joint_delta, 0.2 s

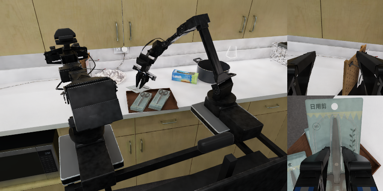R joints 19 34 6 37 51 -131, 418 -60 147, -6 47 -88, 83 52 22, 19. L joints 4 -55 68 0 -16 1, 294 311 466, 100 7 5, 7 -100 -1, 65. Camera -591 313 747, 79 -32 -53, -37 -93 0

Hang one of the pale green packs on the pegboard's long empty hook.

R492477534602514469494
